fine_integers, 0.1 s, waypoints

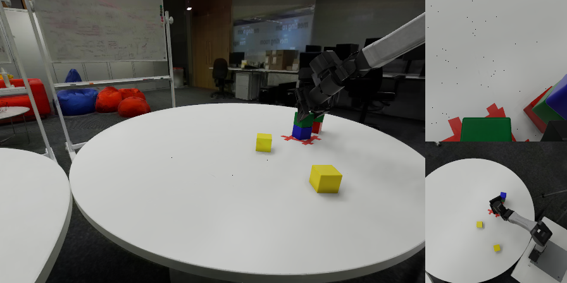R 482 -95 76, 67 -33 -66, -44 -90 1, 47. Camera 151 660 303, 69 -61 -39, -66 -75 -1
48188,-9472,7561,26306,-5996,11864,4662

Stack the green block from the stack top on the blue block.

48155,-9488,7267,26397,-6049,11755,3532
